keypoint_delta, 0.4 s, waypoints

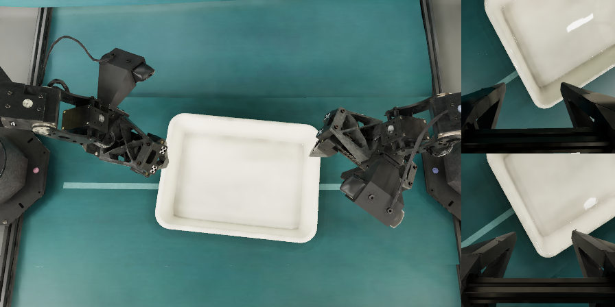R 153 637 167, -42 91 -3, -80 -36 49, 61. L -146 645 188, 40 92 1, 81 -34 -48, 61. Camera 787, -1 96 28, 100 2 0

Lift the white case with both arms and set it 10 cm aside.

R446544491602498533572547479 L556540503430544526401496473
